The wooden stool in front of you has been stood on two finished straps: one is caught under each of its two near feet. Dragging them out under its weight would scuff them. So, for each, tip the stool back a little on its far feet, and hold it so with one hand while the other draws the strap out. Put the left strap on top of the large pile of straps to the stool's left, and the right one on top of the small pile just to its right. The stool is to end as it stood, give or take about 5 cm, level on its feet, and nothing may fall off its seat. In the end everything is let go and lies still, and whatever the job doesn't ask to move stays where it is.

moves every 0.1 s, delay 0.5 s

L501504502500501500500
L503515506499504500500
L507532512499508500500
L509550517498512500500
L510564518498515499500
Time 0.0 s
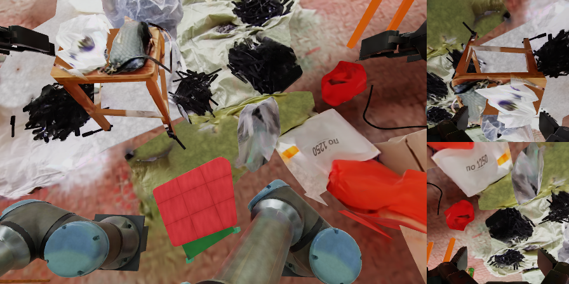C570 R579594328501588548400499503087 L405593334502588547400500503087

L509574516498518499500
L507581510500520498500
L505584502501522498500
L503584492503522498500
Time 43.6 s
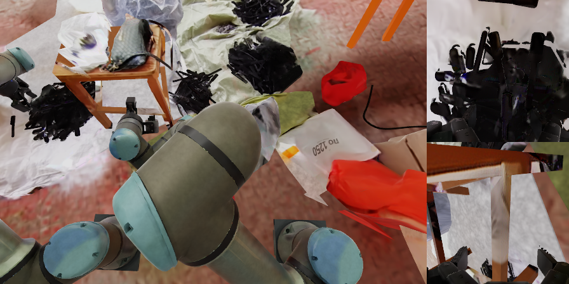C570 R419694349476572565495566425087 L300717372509600499466504594077

hold
hold
hold
hold
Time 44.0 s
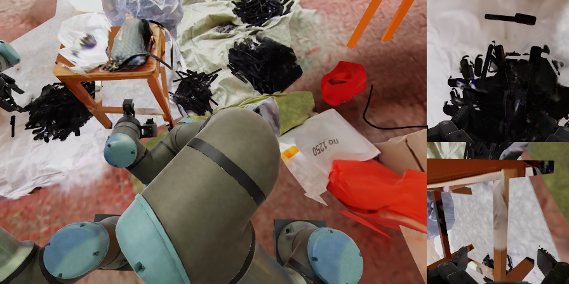C570 R420688343476571566495567426087 L296709369509600499466504594087

hold
hold
hold
hold
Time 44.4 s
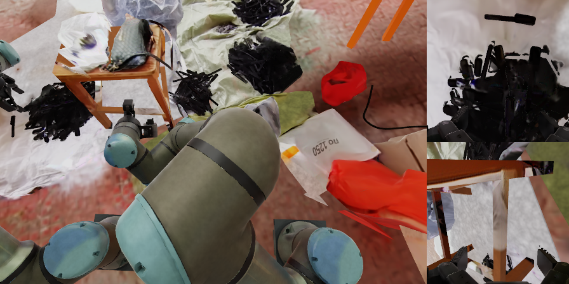C570 R420688343476572565495566425087 L296709369509600499466504594087

hold
hold
hold
hold
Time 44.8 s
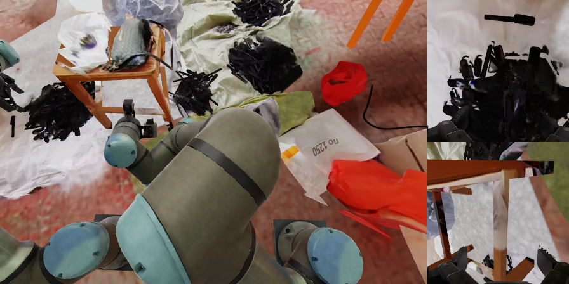C570 R420687343476571566495567426087 L296709369509600499466504594087

hold
hold
hold
hold
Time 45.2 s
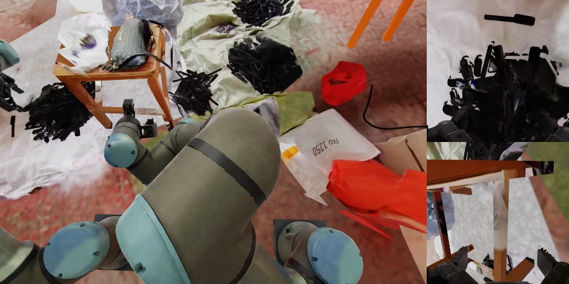C570 R420687343476571566495567426087 L296709369509600499466504594087

done
